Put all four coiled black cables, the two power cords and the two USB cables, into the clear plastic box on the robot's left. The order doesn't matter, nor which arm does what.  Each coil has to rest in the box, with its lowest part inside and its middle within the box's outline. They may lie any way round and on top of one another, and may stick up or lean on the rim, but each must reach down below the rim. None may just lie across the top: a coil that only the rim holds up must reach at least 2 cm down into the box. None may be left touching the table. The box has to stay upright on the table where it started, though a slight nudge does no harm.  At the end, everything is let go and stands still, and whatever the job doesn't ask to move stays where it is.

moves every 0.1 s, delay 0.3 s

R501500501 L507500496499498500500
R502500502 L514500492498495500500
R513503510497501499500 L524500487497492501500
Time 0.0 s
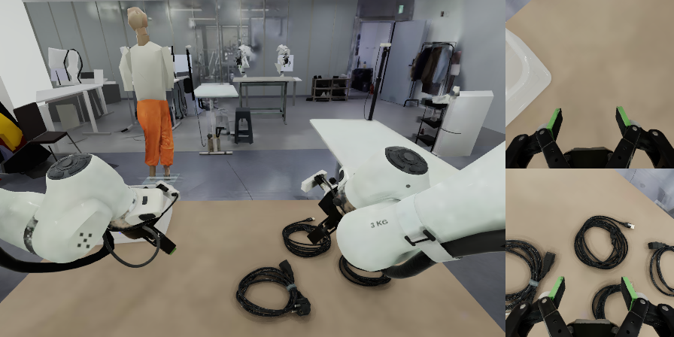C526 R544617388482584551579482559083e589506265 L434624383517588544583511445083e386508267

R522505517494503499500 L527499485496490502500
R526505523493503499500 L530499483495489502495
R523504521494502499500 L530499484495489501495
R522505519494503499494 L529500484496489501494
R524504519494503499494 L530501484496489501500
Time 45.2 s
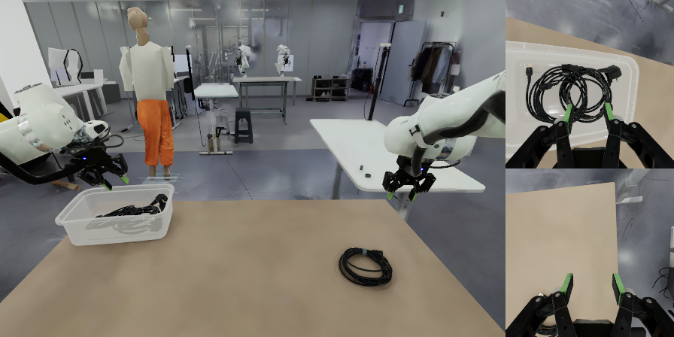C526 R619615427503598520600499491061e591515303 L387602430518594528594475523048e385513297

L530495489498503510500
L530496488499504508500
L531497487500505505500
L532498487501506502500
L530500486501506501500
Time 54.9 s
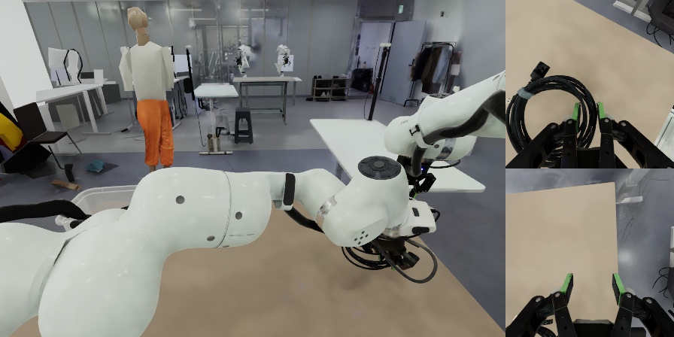C526 R619615427503598520600499491061e591515303 L585627370538589525554500416027e450560308

L493488503500499500490
L486478504500497500490
L471465508500495500490
L463461508500494501490
L461473510500494500490
L464488509500494500490
L468500507500494500490
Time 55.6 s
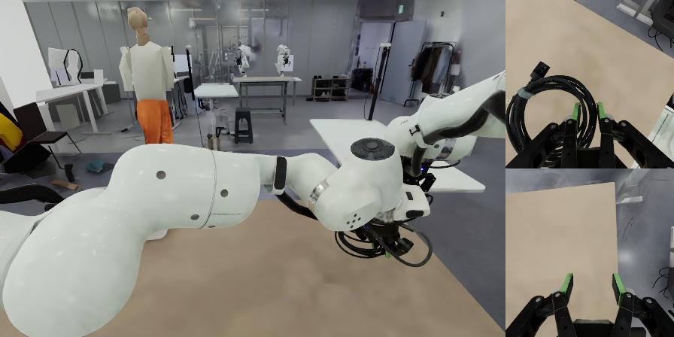C526 R619615427503598520600499491061e591515303 L576613373536589527559500419027e444549307

L467499508500494500490
L465497508500494500490
L465501509500495499490
L466502510500495499490
L466501509500494500490
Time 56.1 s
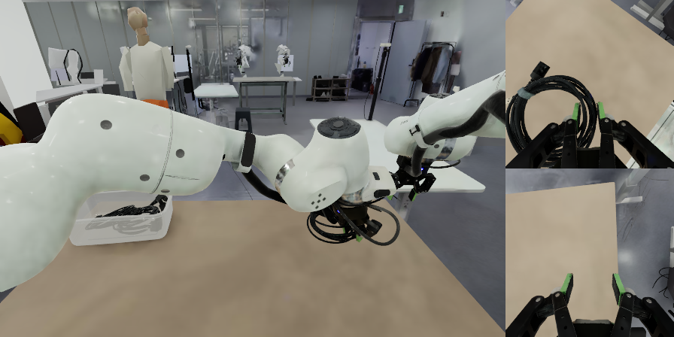C526 R619615427503598520600499491061e591515303 L558609378532590531568501426027e432534305

L465499508500494500490
L466500508501494500490
L465501509501494499490
L466501509500495500490
L466500509500495500490
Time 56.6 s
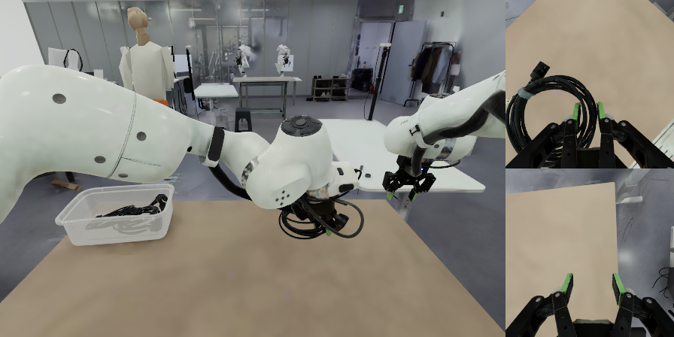C526 R619615427503598520600499491061e591515303 L540609383529589534575500434027e423525302

L466499509500494500490
L466500509500494499490
L466500508500495500490
L465500509500495500490
L467500509500494500490
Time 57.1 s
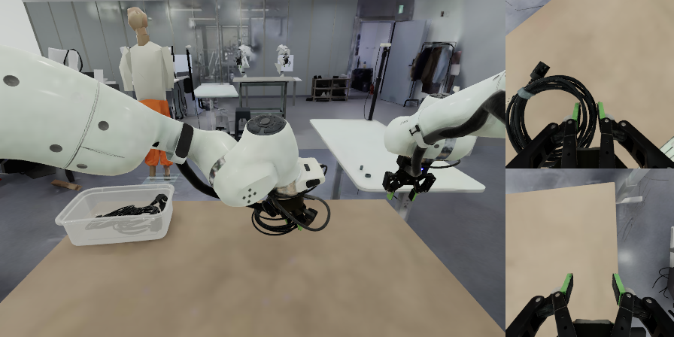C526 R619615427503598520600499491061e591515303 L522609388526589537581500442027e415519298

L466500509501494499490
L466500509501494499490
L466500508500495500490
L466500509500495500490
L467500509500495500490
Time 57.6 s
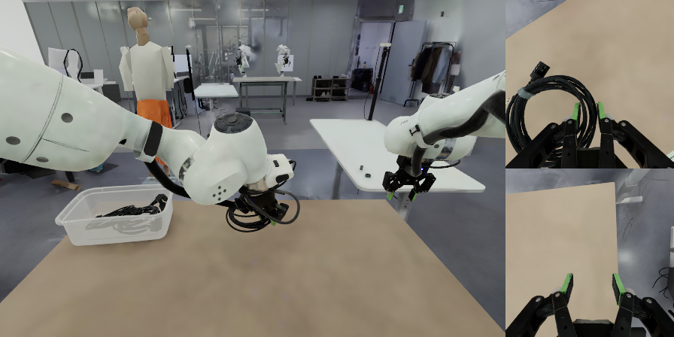C526 R619615427503598520600499491061e591515303 L504610393522589540587500451026e408515293

L466500509500494500490
L467499509500494500490
L466499509500494500490
L466500509501495500490
L466500509501495499490
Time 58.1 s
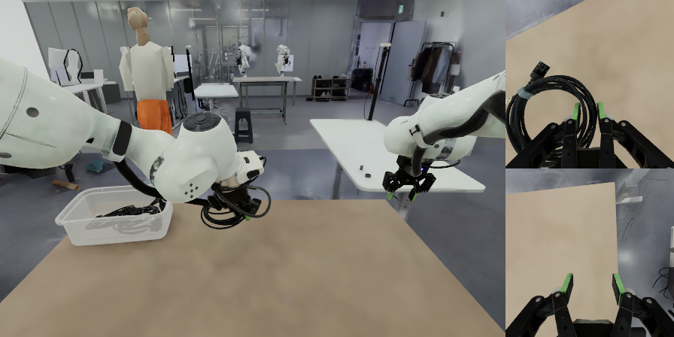C526 R619615427503598520600499491061e591515303 L486609398517589541592501460026e402512290

L467500509500495499490
L466500509500494500490
L467499509500494500490
L466500509500494500490
L466500509500495500490
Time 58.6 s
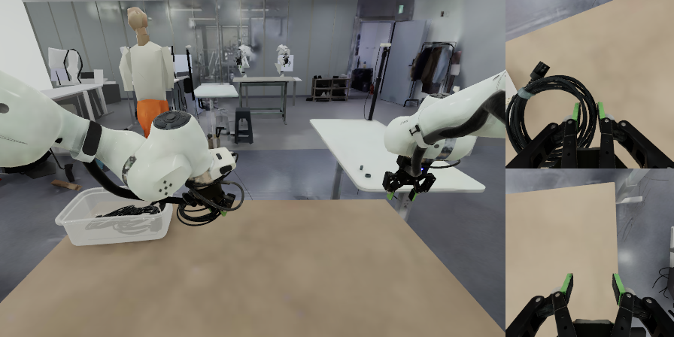C526 R619615427503598520600499491061e591515303 L468609403514589543595500470026e397511286

L467500509501495500490
L467499509501495500490
L466500509500495500490
L466500510500495500490
L467500509500494500490
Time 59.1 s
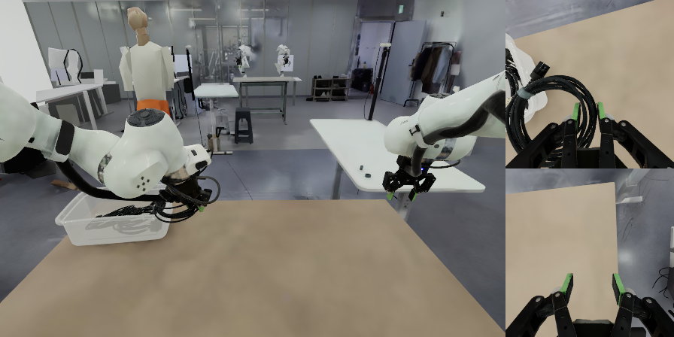C526 R619615427503598520600499491061e591515303 L451610408509589544598500480026e393510284

L467499509500494500490
L466499509500495500490
L466500509500495500490
L467500509500494500490
L467499509501495500490
